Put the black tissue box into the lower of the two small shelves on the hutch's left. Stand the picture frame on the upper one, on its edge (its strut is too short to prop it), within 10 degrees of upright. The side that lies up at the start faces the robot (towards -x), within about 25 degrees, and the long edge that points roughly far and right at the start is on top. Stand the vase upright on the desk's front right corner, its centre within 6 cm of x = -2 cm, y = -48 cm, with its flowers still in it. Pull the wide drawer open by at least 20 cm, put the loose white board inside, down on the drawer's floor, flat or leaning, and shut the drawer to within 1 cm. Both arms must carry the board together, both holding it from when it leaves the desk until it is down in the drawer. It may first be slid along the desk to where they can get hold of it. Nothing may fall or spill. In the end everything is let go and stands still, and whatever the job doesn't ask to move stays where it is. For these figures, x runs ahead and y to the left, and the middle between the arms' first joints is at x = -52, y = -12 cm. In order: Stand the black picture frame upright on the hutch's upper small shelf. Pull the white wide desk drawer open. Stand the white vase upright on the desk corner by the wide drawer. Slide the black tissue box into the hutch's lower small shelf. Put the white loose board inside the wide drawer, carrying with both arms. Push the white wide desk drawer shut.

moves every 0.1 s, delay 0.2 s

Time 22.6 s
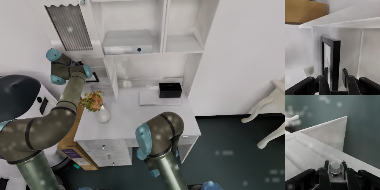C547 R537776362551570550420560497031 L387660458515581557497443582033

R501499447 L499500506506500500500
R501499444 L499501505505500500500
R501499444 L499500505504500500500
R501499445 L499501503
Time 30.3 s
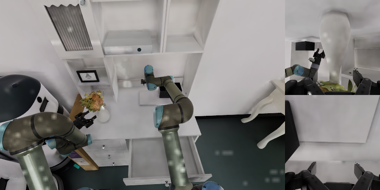C547 R511729498500590544400500499084 L402708397558512581419500558078

R499519502 L511502515
R498535503501501500500 L517504523
R497544503 L520504526
R497542502501500500500 L520504526
R498534501 L520504525
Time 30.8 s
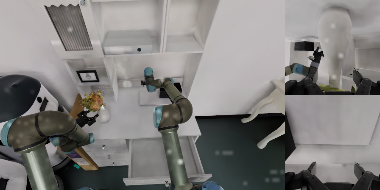C547 R510738500500589545400500500084 L407709404558512581419500558078

R499524499 L516504521
R500521499 L515503519
R500512499 L508502511
R500507499 L504501505
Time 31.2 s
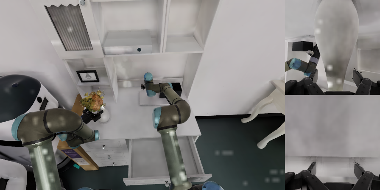C547 R510748500500589546400500499084 L413710412558512581419500558078

R500503499
R500502499
R499501500
hold
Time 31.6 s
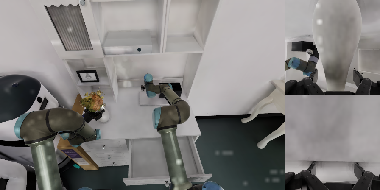C547 R510749500500589545400500499084 L414710413558512581419500558078

L500500501500500500460
L500500500500500500460
L500500500500500500460
L500500500500500500460
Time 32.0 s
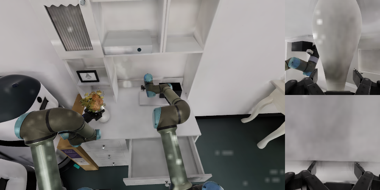C547 R510749500500589545400500499084 L414710413558512581419500558062

L500500500500500500460
L500500500500500500460
L500500500500500500460
hold
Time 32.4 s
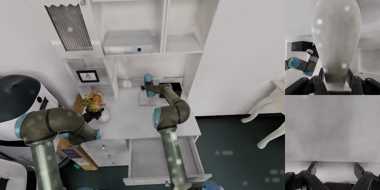C547 R510749500500589545400500499084 L414710413558512581419500558050

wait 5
L500493500
L500486500
R500500496 L502477496
R500500491 L505475493
R498499485501498500500 L513481481
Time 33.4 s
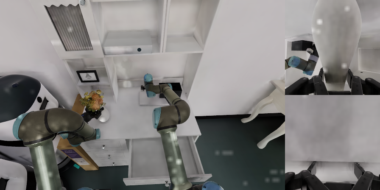C547 R510750499500589545400500499084 L414706413558512581419500558050

R496496483501496500500 L519488472
R494497479501494500500 L526494462
R493497477500493500500 L528495460
R493497475500492500500 L527497461
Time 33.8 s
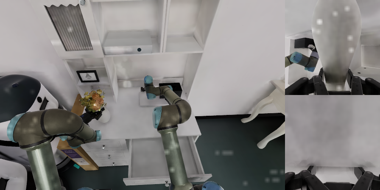C547 R509750493498589545400500495084 L420701404558512581419500558050

R494496476500491500500 L524497464
R495497476501491501500 L518497473
R495497476501491501500 L514497480
R497497475500492500500 L507498491
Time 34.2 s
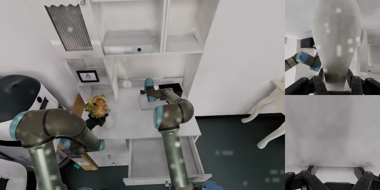C547 R507750484493589545401500484084 L430701391558512581419500558050

R498497475500492500500 L503498496
R499497475500492500500
R499497475501491500500
R500497478501492500500
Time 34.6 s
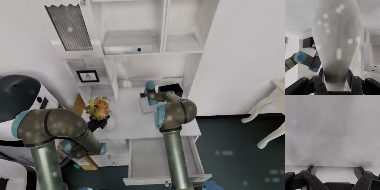C547 R506750474488589544404500473084 L432701389558512581419500558050

R500497481501493500500
R501489490500497500500
R501481497
R501464502
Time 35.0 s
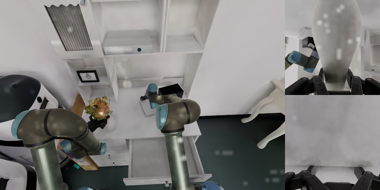C547 R505749467484589543406500465084 L432700389558512581419500558050

R501453503
R501440504
R501437504
R508439505500503500500
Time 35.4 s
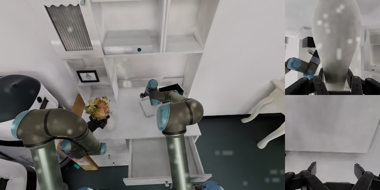C547 R505735468484589542406500465084 L432700389558512581419500558050

R515447506500507500500
R533465508499516501500
R545479508499522501500
R561492509498530501500
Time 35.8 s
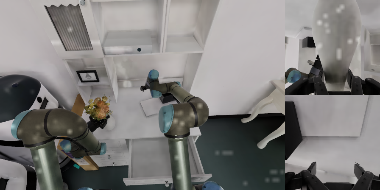C547 R512716470489590543403499477084 L432700389558512581419500558050

R567495510498533501500
R573497510498536501500
R573498510498535501500
R573500510497536501500
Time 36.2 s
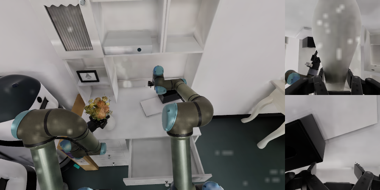C547 R533714474504591542401498514084 L432700389558512581419500558050

R573500510497536502500
R574500510497536502500
R573500509498535501500
R570500509497535501500
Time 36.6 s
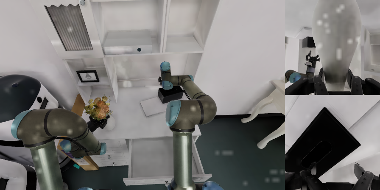C547 R560714478520592533418497556084 L432700389558512581419500558050

R568500508497534501500
R557500507498528501500
R548501506499523501500
R533500504499516501500
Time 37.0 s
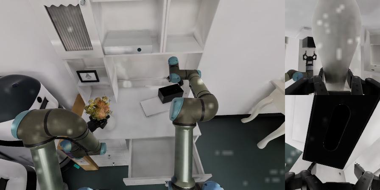C547 R584714482530594519448499586084 L432700389558512581419500558050

R525500503499512500500
R512500501499506500500
R506500500
hold
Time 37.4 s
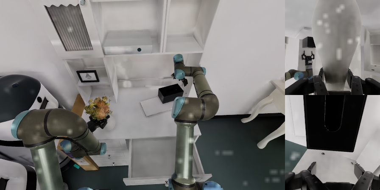C547 R594714484532594513463500593084 L432700389558512581419500558050

hold
hold
R504508498500502500500
R506517497500503500500
R507526496500503500500
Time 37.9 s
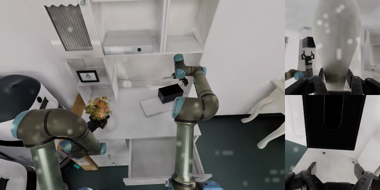C547 R594715484532594512464500593084 L432700389558512581419500558050

R506530497500503500500
R504529498
R502527500
R497518499
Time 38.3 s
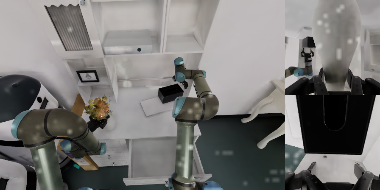C547 R596726483532594511468500595084 L432700389558512581419500558050

R493511498
R486504495
R482500495
R474497492
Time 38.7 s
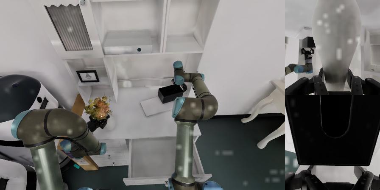C547 R594730482532594510468500595084 L432700389558512581419500558050

R466498490
R461498488500499500500
R461498488
R462498488
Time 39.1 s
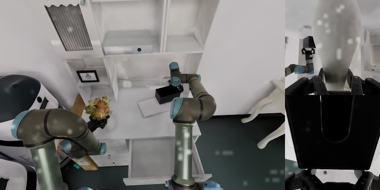C547 R583730478532594511468500595084 L432700389558512581419500558050

R462498488501499499500
R462498488
R462498488
R462498488
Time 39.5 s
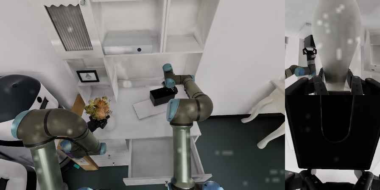C547 R569730473533594511466500594084 L432700389558512581419500558050

R461498488500499500500
R461498487
R462498487
R462499487
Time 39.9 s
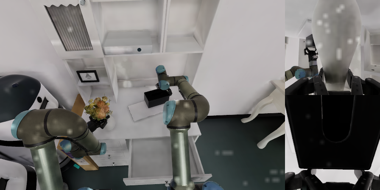C547 R556730468532594512466500594084 L432700389558512581419500558050

R462499488500499500500
R462499487
R462498487
R468498489
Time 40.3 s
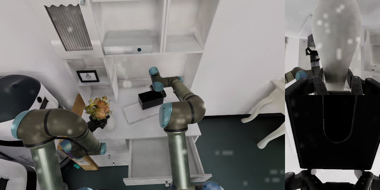C547 R542730463532594512465500594084 L432700389558512581419500558050

R473499492
R493494499
R508490504
R520488507
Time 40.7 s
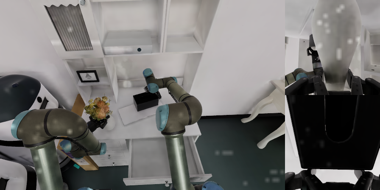C547 R533730460532594512465500594084 L432700389558512581419500558050

R519487507
R512491504
R505495502
R500498500
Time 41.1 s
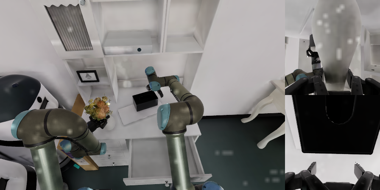C547 R539726462533594512465501594084 L432700389558512581419500558050

hold
hold
hold
hold
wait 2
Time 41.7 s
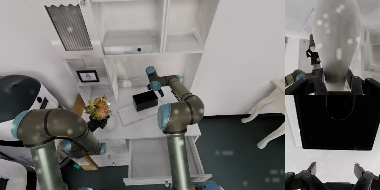C547 R539726462532594512465500594084 L432700389558512581419500558050

R501491501 L507500500
R503482501 L514500500500501500490
R506468496 L528500499
R509459491 L536500498500502500490
R514457469 L549500497500503500490
R517461451 L555500498500503500490
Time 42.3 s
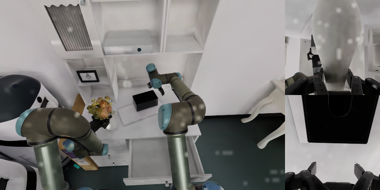C547 R541716461532594512465500594084 L440700389559512580420500559050

R516460439 L561500497500503500490
R512456441 L562500497
R502448450 L563500497500503500490
R494442458 L563500497500503500490
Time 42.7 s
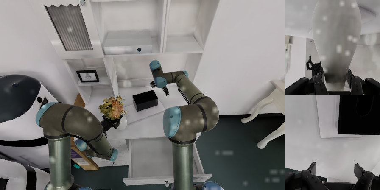C547 R547698439532594512465500594084 L464700389562512578422500562050

R483433470 L562500497500503500490
R478428476 L562500497499503500490
R474425482 L562500498499503500490
R474427482 L562500498500503500490
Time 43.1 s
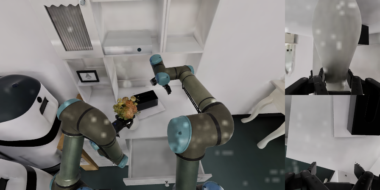C547 R543677428532594512465500594084 L484700388564512576424500565050

R478436485 L563501498500503500490
R481446487 L563502499500503500490
R487464491 L562502499500503500490
R490476494 L562503500500503500490
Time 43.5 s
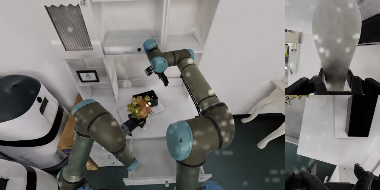C547 R535653422532594512465500594084 L507700389567512573426500568050

R496490498 L562503500500503500490
R498497500 L563503501500503500490
L563503501500503500490
L562504502499503500490
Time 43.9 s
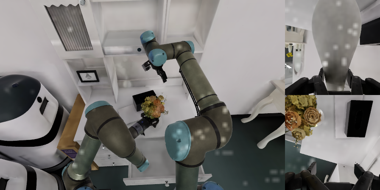C547 R532646420532594512465500594084 L533700390570511570429500571050

L562504502499503501490
L562505503500503501490
L562505503500503500490
L562505504500503500490
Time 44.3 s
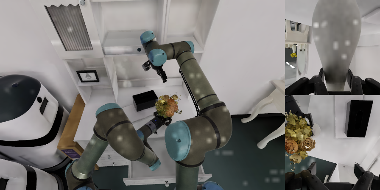C547 R532646421532594512465500594084 L556701392573512567432500573050

L562505504500503500490
L562505504500504501490
L561505503500504500490
L561505503500503500490
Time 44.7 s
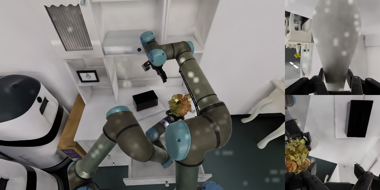C547 R532647421532594512465500594084 L578702394576512564435500576050

L555505502500503500490
L548505503
L533510501
L523515500
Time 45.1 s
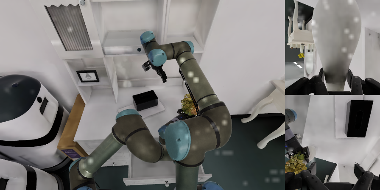C547 R532647421532594512465500594084 L596703396578512562438500578050

L510517499
L504515499
L501512499
L501510500
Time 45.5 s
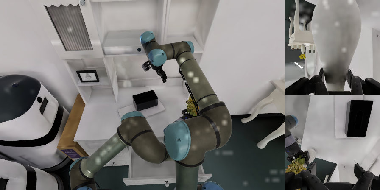C547 R532647421532594512465500594084 L601708396578512562438500578050

L501506500
L500504499
hold
hold
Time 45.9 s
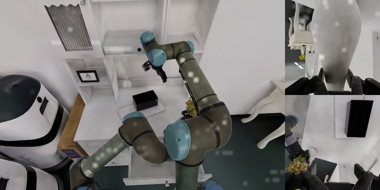C547 R532647421532594512465500594084 L602710396578512562438500578050

hold
hold
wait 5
L500500500500501500529
L500500500500501500529
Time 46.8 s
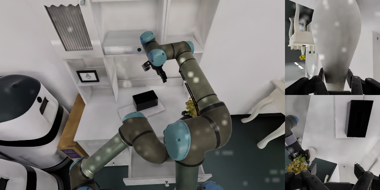C547 R532647421532594512465500594084 L602710396578512562438500578050

L500500500500501500529
L500500501500500500523
L500500501500500500510
hold
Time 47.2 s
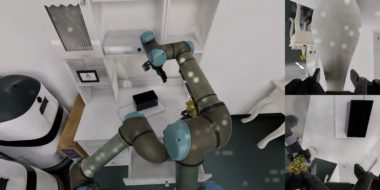C547 R532647421532594512465500594084 L602710396578512561439500579079

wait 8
R501509502 L492499495
R502518504 L485497489
R503537509 L475494482
R504548512 L472492478
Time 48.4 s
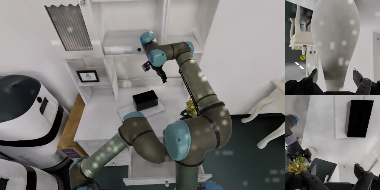C547 R532650421533594512465501594084 L599711395578512561439500579078

R504563516 L467493477499499500500
R505569518 L465494477499498500500
R505570523 L457495479497495501500
R505565527 L450497481496493501500
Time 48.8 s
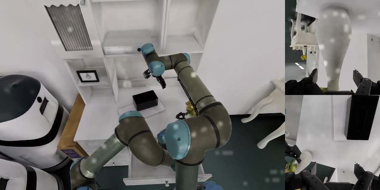C547 R533674428532594512465500594084 L586709385577514562437500578078

R505559533 L438499483493490501500
R505556537 L430502484491487502500
R504550542 L425503485489485502500
R504547546 L424503485489485503500
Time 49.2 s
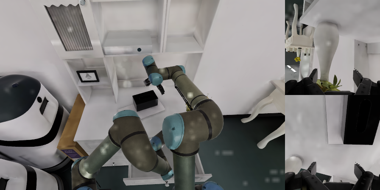C547 R535694438533594512465500594084 L566710379569520569429505570078

R504542546 L424505489489485502500
R504540545 L424506493489484503500
R502529534 L425509499489483503500
R502521524 L426510502489483503500
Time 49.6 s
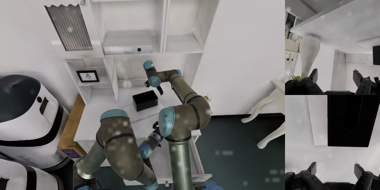C547 R535710454533594512465500594084 L538712375553533578416511553078

R501509511 L427513507488483503500
R501504505 L426514511487482503500
R501499501 L427516517487481503500
L427517519487481503500
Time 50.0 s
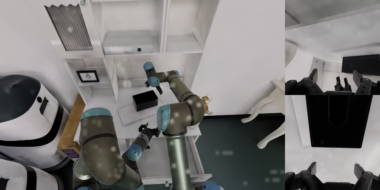C547 R535716460533594512465501594084 L511717376534548581406514531078

L428519523487481503500
L428519525487480503500
L428520527487480504500
L429520527487480504500
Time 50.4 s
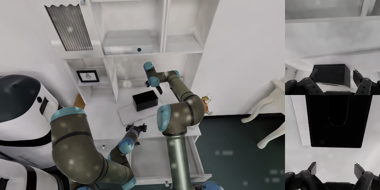C547 R535716460532594512465500594084 L480726384509564576401512501078

L429520526486480503500
L429520526486480503500
L436517524488482503500
L443516521489484503500
